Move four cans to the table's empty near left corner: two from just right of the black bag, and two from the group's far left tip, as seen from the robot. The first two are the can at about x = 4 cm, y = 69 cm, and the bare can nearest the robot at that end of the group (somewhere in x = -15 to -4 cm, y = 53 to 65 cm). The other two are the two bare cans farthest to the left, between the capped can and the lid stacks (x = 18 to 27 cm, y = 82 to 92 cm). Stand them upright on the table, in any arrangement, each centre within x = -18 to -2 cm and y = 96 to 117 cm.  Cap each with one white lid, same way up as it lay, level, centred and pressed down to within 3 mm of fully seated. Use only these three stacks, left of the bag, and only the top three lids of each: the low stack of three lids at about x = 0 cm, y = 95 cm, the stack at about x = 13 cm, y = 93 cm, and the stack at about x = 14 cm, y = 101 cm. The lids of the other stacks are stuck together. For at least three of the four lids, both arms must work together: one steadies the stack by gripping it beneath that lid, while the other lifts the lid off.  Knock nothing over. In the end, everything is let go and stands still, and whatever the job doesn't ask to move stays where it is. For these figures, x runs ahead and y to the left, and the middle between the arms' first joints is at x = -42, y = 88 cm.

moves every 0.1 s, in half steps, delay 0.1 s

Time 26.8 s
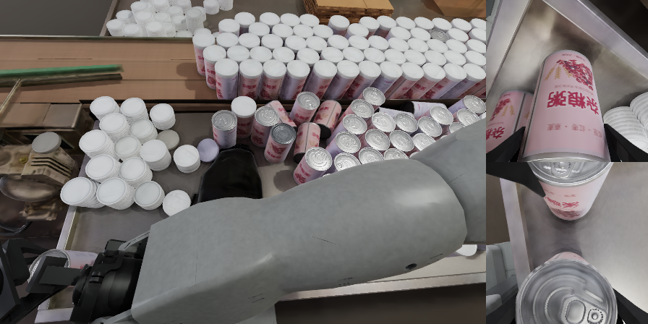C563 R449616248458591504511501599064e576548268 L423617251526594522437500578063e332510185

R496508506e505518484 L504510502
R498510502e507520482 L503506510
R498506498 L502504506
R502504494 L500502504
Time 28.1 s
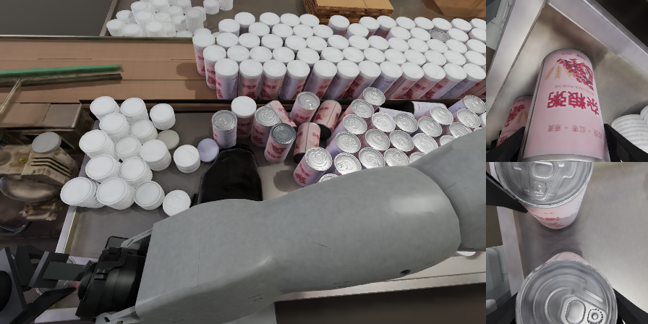C563 R448617250456590505511500599069e577550267 L424619250528594521438501578068e332511186

hold
hold
hold
hold
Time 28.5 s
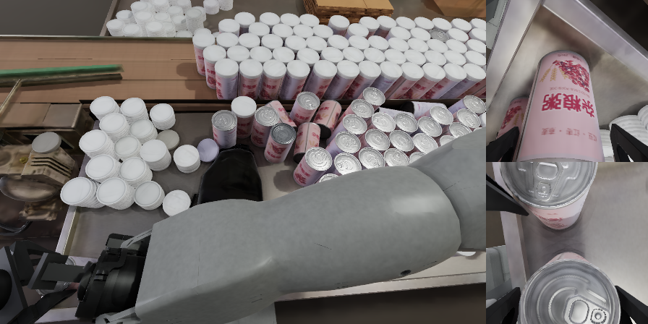C563 R448617249456590504511500599076e577550267 L424619250527594522438500578076e332511186

R498478500 L500474498
R500456500 L500450500
R500424500 L498412506
R504406506 L491394511
R530432508500500500510 L498422538
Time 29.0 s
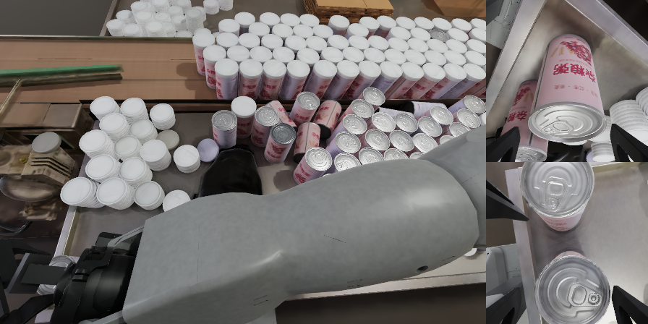C563 R448608249456590504510501599076e578548267 L425608250528594521438501579076e331508184

R554466507500500500510 L504462562
R572490508500502496506e564450502 L511488577
R573496514e568448498 L521492575
R569492518 L521496575
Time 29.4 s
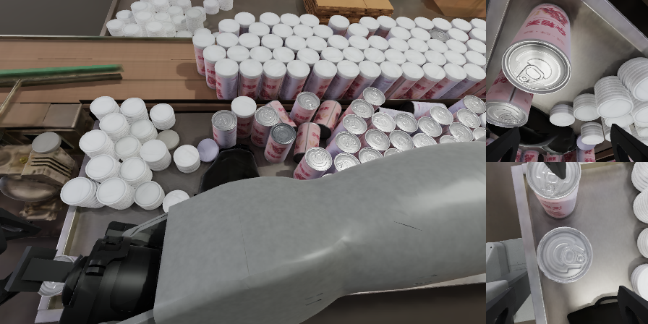C563 R457601249457590503510501599085e587542268 L426600260527594521438500578076e331508188

R567490524 L521500577
R547498517 L515500551
R550502509 L523498547500500498510
R554498507e560488462 L529498552500500500510
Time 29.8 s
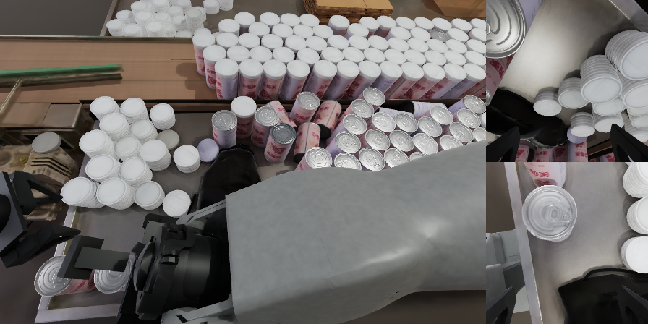C563 R469600252457590505511500599085e599535265 L429599273527594522438500578078e334514198

R568496510e575484450 L538500566500500500506
R555506511 L535496548
R554508503 L535496544
R556502503 L535500548
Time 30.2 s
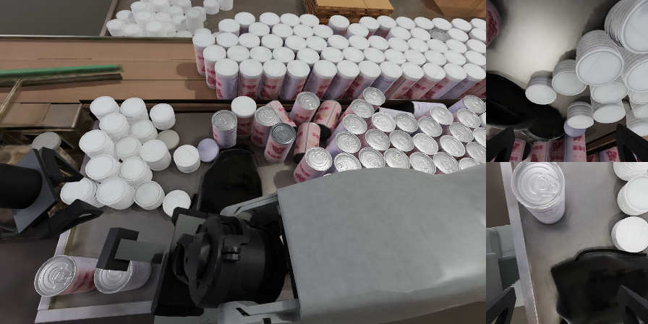C563 R479599254457590505511499599085e609531258 L436599282529593521438501579085e338520208

R568498508e568484438 L546502561
R551498519e552500443 L542498541e522502561
R552504509 L542494541e522492563
R563514490494500500500 L541494547
